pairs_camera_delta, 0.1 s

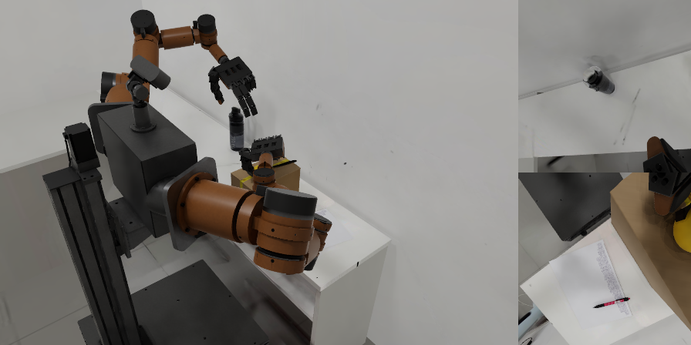R 13 -10 1751, 0 83 56, -63 44 -64, 106, tips -93 -61 159, -143 -171 150, -121 -194 145, -37 -90 43, -19 -109 35. L -119 -313 1903, -11 69 72, 93 33 -18, 151, tips -93 48 166, -183 207 115, -159 231 112, -37 90 42, -19 109 35. Camera 1190, 0 -83 -56

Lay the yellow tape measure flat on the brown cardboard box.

R: position x=+1 y=-24 z=-18 rotation rx=+0.1 ry=-0.1 rz=+0.2 grip=-1 thumb thumb_x=+0 thumb_y=+0 thumb_z=+0 index index_x=+0 index_y=+0 index_z=+0 middle middle_x=+1 middle_y=+1 middle_z=+0 ring ring_x=+0 ring_y=+0 ring_z=+0 little little_x=+0 little_y=+0 little_z=-1 | L: position x=+0 y=+0 z=+0 rotation rx=+0.1 ry=+0.1 rz=+0.0 grip=-1 thumb thumb_x=+0 thumb_y=+0 thumb_z=+0 index index_x=-1 index_y=+0 index_z=-1 middle middle_x=+0 middle_y=+0 middle_z=+0 ring ring_x=+0 ring_y=+0 ring_z=+0 little little_x=+0 little_y=+0 little_z=+1
